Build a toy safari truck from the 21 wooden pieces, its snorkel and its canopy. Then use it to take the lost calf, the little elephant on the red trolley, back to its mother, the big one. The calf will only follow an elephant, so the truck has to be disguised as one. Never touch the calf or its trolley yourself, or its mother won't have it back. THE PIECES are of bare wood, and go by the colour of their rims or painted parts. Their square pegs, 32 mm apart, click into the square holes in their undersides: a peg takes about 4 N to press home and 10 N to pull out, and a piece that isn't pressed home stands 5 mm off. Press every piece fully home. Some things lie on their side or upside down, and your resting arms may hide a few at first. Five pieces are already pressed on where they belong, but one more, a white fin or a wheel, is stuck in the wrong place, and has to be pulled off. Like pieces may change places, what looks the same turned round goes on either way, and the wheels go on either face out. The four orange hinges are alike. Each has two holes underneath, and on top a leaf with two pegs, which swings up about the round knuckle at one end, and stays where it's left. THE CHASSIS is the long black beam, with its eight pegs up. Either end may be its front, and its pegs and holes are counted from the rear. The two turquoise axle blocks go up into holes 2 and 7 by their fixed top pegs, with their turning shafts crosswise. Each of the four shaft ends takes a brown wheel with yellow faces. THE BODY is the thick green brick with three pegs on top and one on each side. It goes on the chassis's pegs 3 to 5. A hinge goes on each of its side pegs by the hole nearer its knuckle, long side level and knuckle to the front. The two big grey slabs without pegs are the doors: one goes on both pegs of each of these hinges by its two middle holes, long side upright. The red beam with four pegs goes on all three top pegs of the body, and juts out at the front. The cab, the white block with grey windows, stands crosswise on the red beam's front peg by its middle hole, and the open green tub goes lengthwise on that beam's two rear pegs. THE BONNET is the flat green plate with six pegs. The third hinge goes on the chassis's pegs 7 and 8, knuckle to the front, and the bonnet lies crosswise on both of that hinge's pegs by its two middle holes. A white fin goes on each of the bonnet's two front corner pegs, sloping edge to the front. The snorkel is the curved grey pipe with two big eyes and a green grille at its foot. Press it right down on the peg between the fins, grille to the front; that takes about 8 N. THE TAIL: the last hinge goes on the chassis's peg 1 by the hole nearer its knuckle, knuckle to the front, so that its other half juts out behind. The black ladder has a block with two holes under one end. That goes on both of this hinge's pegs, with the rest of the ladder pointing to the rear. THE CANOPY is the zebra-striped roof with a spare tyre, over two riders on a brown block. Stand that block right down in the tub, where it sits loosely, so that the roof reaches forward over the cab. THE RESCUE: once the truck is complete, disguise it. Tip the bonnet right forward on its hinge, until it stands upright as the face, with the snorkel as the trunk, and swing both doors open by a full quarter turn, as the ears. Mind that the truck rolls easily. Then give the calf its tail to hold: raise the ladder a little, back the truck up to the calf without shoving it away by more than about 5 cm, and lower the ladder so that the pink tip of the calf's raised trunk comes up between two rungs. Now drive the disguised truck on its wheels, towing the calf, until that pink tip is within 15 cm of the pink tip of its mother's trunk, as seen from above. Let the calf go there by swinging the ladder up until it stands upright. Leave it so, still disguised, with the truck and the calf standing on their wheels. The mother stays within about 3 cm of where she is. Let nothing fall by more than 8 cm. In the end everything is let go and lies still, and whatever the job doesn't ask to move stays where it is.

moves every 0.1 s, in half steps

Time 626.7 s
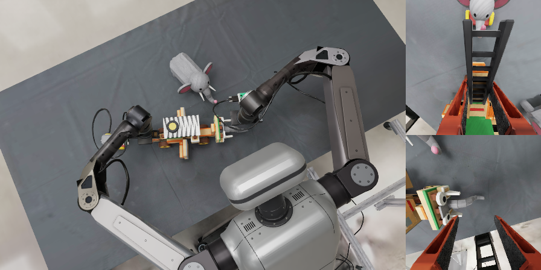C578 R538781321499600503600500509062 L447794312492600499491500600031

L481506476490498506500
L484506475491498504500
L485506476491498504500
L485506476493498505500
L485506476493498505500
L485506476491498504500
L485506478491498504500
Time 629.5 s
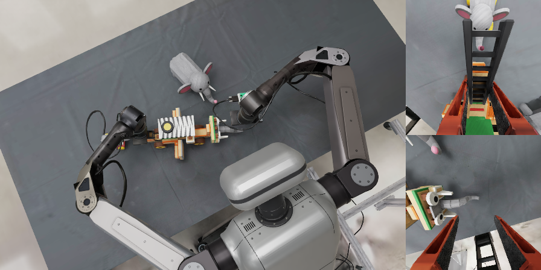C578 R538781321499600503600500509062 L442794312492600499491500600031

L479506475493498505500
L482506474493498505500
L485506476491498504500
L484508475491498500500
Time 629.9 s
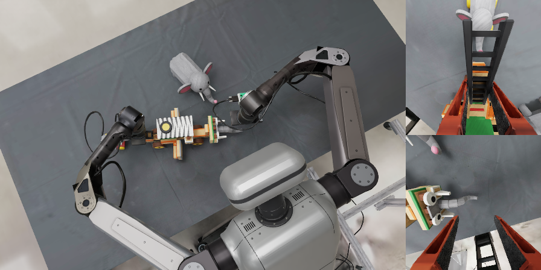C578 R538781321499600503600500509062 L441794312493600499491500600031

L485510476492498494500
L485510476491498495500
L485508476491498500500
L488506475491498504500
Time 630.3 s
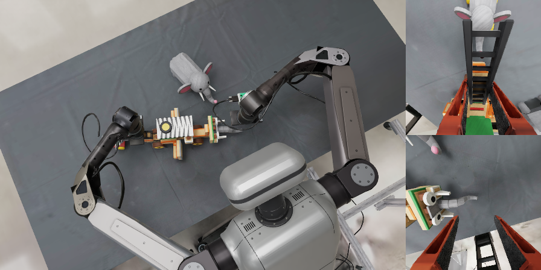C578 R538781321499600503600500509062 L441794312497600499491500600031

L488506475491498504500
L488506475491498504500
L488506475491498504500
L490506476491498504500
L488506475491498504500
L488506475491498504500
L488506475491498504500
L490506476491498504500
L490506476491498504500
L490506476491498504500
L490506476491498504500
L490506476492498502500
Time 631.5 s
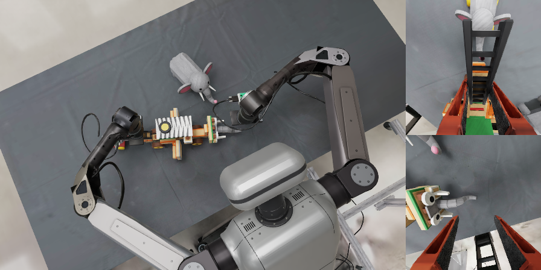C578 R538781321499600503600500509062 L440794311496600499490500600031

L491508479492498502500
L493508480492500502500
L495508479492500502500
L497508480492500498500
L498510478494500494500
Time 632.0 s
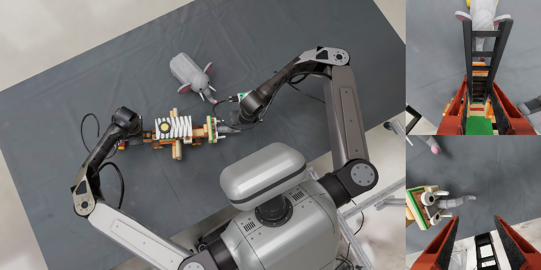C578 R538781321499600503600500509062 L440794311497600499491500600031

L498510478493498492500
L500510479493498492500
L501510480493498496500
L501508480492500498500
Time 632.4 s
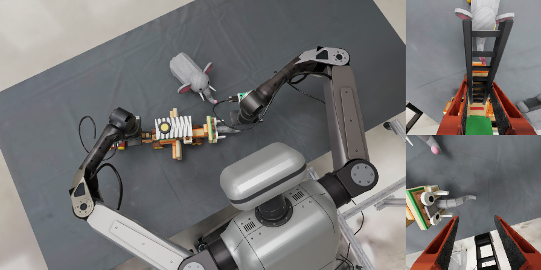C578 R538781321499600503600500509062 L440795311501600500490500599031

L501508480492500498500
L501508480492500498500
L501508480493500501500
L501508480493500501500
L499508481493500501500
L499508481493500501500
L499508481493498501500
L499508481493498501500
L499508481493500501500
L499508481493500501500
L499508481493500501500
L501508482492500498500
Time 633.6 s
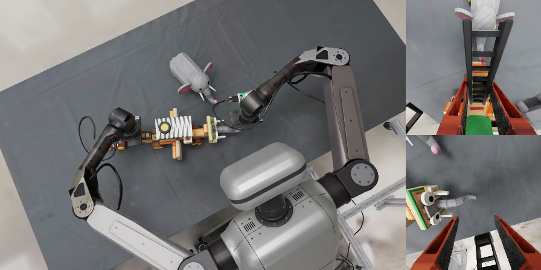C578 R538781321499600503600500509062 L440795311502600500490500599031

L503510481492498494500
L506510480494500490500
L506512480493500487500
L503510481494500490500
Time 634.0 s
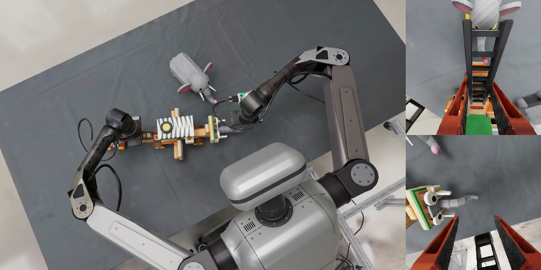C578 R538781321499600503600500509062 L441795311509600500490500600031

L501510480494500490500
L501512480493500487500
L501510480491500491500
L503510481492500489500
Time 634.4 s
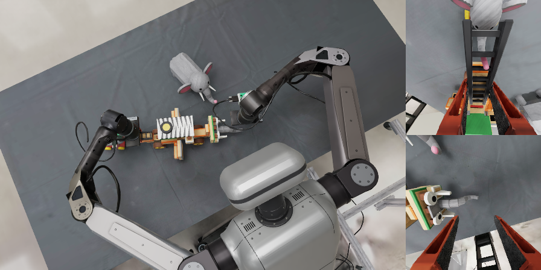C578 R538781321499600503600500509062 L441796311515599501490501600031

L506512480494500486500
L506510480494500490500
L506510480493500492500
L506512480492502489500
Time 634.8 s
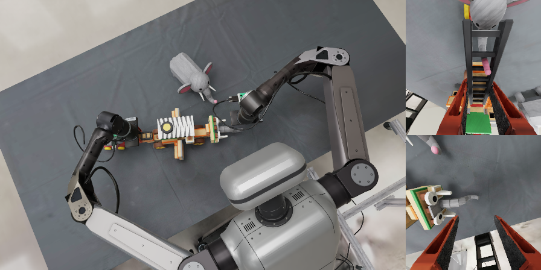C578 R538781321499600503600500509062 L441796311521598502490500599031

L506510480493500492500
L501508480492500498500
L501508480491500500500
L500508479491500500500
L501508480492502498500
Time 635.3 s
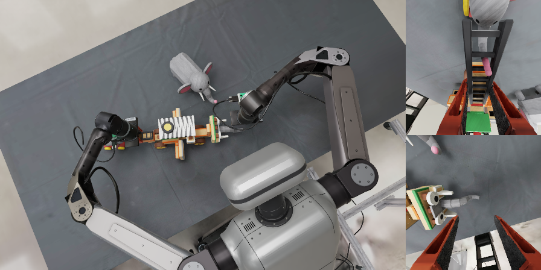C578 R538781321499600503600500509062 L442796311524597502490500600031

L501508480492502498500
L501508480491500500500
L501508480493500501500
L503508481493502501500
L501508480493500501500
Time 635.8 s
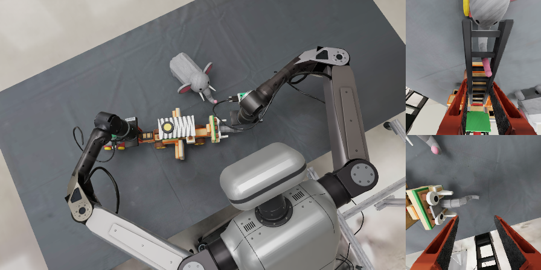C578 R538781321499600503600500509062 L442796311525597502490501600031

L499510481493500501500
L499510481493500501500
L499510481493502501500
R508496506497498501500 L500508479493502501500
R516492513496494500500 L501508480491500500500
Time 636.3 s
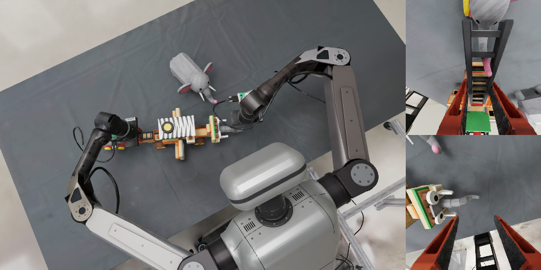C578 R539781321499600502599501510062 L442796311525597502490500599031

R517490518497494501500 L499510481491500500500
R518488521 L505508482493502501500
R520488522499500502500 L510508481493502501500
R522486523 L514510483493502501500
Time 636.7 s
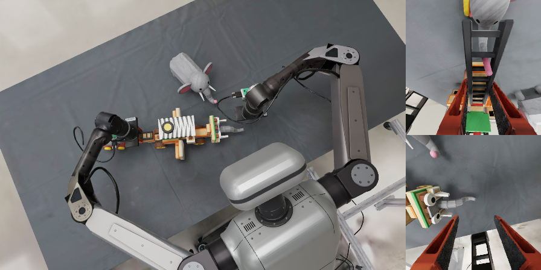C578 R542778325498600500599501514062 L442796311524597502490500599031

R524486522498500504500 L516510483491500500500
R521488520 L516508483491502500500
R523488521 L522510485493502501500
R523488521501502503500 L526510485494502499500
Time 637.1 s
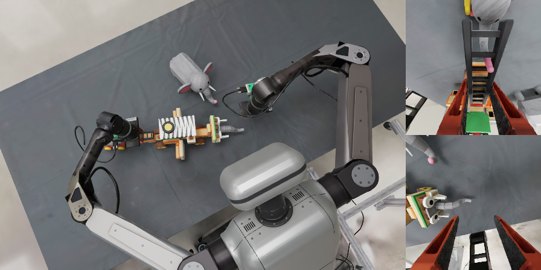C578 R546776328497600500599503515062 L443796311523597502489501599031

R523486521 L529510484492504498500
R524486522500502504500 L526510485492502498500
R523486521 L525508486493502501500
R524486522 L526508485493502501500
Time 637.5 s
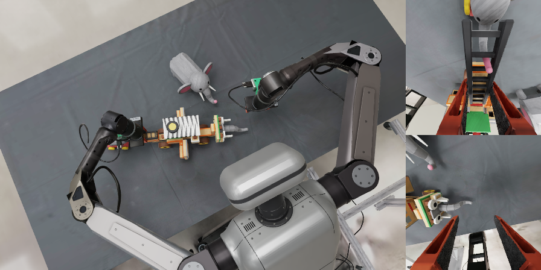C578 R550774332495600500599505515062 L446796311524597502489501599031

R519488519501502503500 L522510485494504499500
R519488519 L524510485494504499500
R521488520500502504500 L525508486493502501500
R523486521500504504500 L530510487493502501500
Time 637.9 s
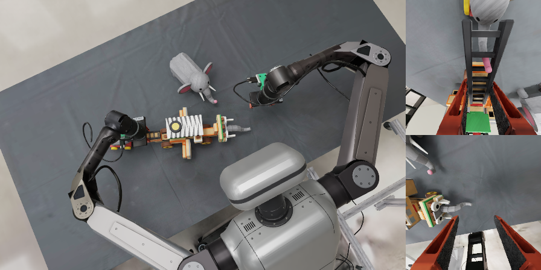C578 R553772335493600500599507515062 L449796312523597502489501599031

R524486522500506504500 L532508488494502499500
R524486522 L529508488494502499500
R524486522500504504500 L527510487493502501500
R522486523500504504500 L527510487493504501500
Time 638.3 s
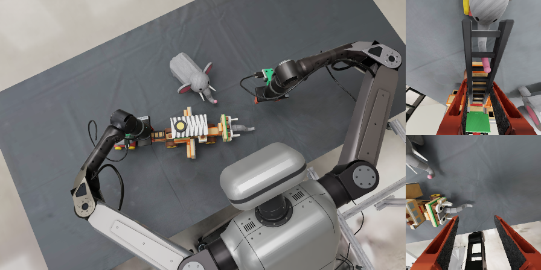C578 R558770339490600500599510513062 L454796312524597502489501599031

R517490516 L521508486493504501500
R516490517501504503500 L521508486495502502500
R517490518500504504500 L525508488
R522488523500506504500 L532510488494502499500
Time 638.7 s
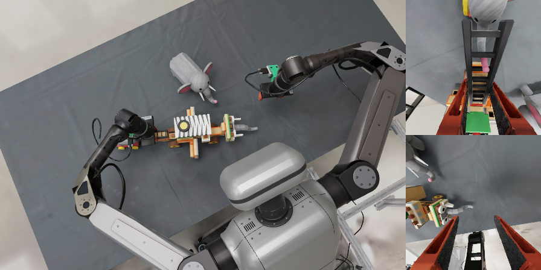C578 R561768341488599500599511512062 L456796312523597502489501599031

R523486524500506504500 L533510488494502499500
R523486526500506504500 L533510488496502500500
R523486526500506504500 L532508490495502502500
R516490517500504504500 L524508490495504502500
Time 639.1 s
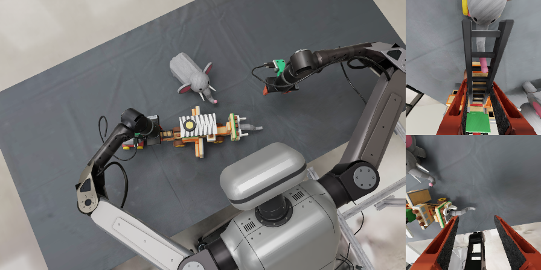C578 R565766345486599500598514510062 L461796313523597502489501599031

R514490517500504504500 L525508491495504502500
R517488518500504504500 L528508490
R522486523502506505500 L535508489
R523486524501506507500 L539508491
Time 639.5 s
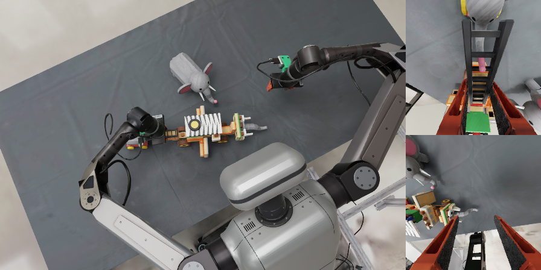C578 R568764348482598501598517509062 L467796314523597501489501599031

R523488521501504507500 L537508490
R521488520499504506500 L534508491
R519488519499502506500 L534508491
R516490520499500506500 L536508492
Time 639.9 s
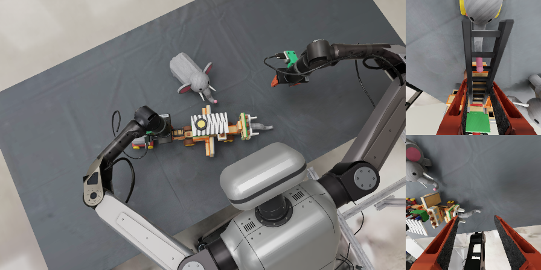C578 R571762352478598500597521509062 L472796314523597501489502599031

R517490518499500506500 L536508492
R516490517499502506500 L534508491
R511492513 L534508491
R505496507 L536508492
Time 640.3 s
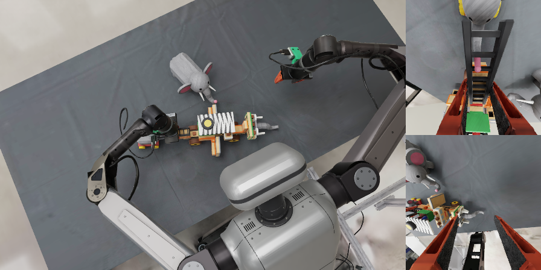C578 R574761354476597500597524509062 L478796315523597501489502599031

L536508492
L536508492
L533508493
L533508493
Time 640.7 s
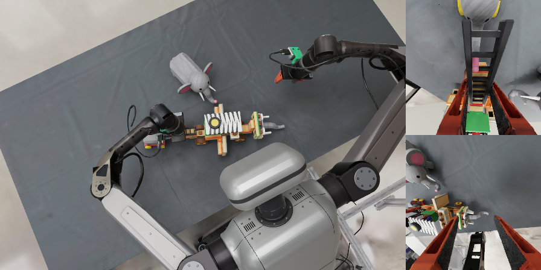C578 R574761354476597500597524508062 L484796316524597501490502599031

L533508493
L533508493
L533508493498500504500
L532508495
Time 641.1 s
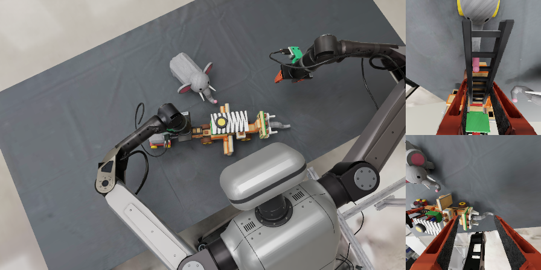C578 R574760354475597500597525508062 L491796316523597501489502599031

L532508495
L531506494
L531506494
L530506495
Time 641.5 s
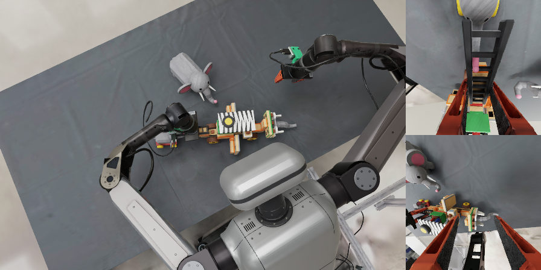C578 R574760354475597500597525508062 L497796317524597501489502599031

L527506496
L528506495
L528506495
L528506495
